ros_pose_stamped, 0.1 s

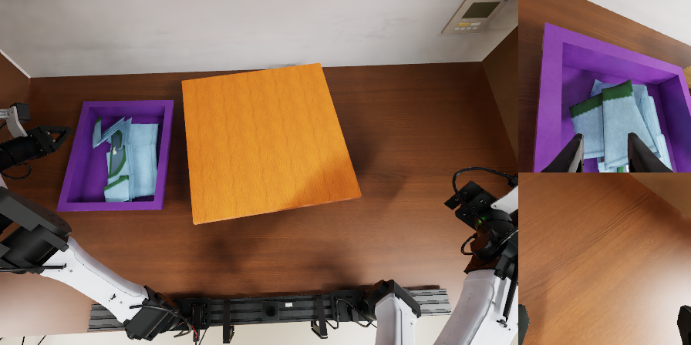R 199 -459 218, 55 -53 -65, -69 -72 0, 95. L 464 534 133, 72 -43 -54, -10 -84 53, 29. Camera 66 28 794, 36 -2 -93, -4 -100 0
right_pose: {position: {x: 0.1992, y: -0.4590, z: 0.2184}, orientation: {x: 0.842, y: -0.340, z: 0.388, w: 0.156}}
right_gripper: {position: 0.0946}
left_pose: {position: {x: 0.4635, y: 0.5336, z: 0.1335}, orientation: {x: 0.876, y: 0.066, z: 0.392, w: 0.274}}
left_gripper: {position: 0.0286}

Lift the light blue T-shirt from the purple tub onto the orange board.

right_pose: {position: {x: 0.1992, y: -0.4589, z: 0.2183}, orientation: {x: 0.843, y: -0.341, z: 0.387, w: 0.155}}
left_pose: {position: {x: 0.4614, y: 0.5264, z: 0.1109}, orientation: {x: 0.867, y: 0.071, z: 0.385, w: 0.307}}
